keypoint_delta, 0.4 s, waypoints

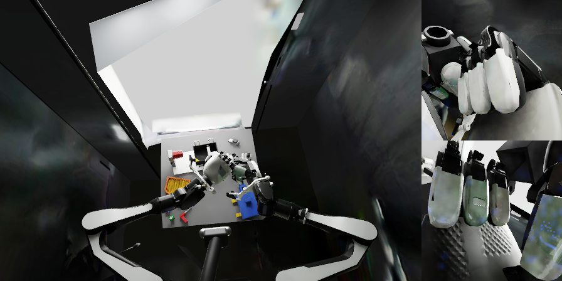R 49 952 352, -60 -34 73, -31 -74 -60, 32, tips 47 96 70, 52 41 77, 23 78 2, 36 76 -13, 48 75 -28. L 32 944 359, 52 77 37, 64 -63 43, 32, tips 30 -105 65, 35 -50 71, 9 -85 -1, 27 -83 -16, 40 -82 -29. Camera 1189, -2 90 43, 100 2 0

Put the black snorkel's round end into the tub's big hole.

R500500500489476481509523520t500500500 L500500500512487509486512492t500500500i500500500
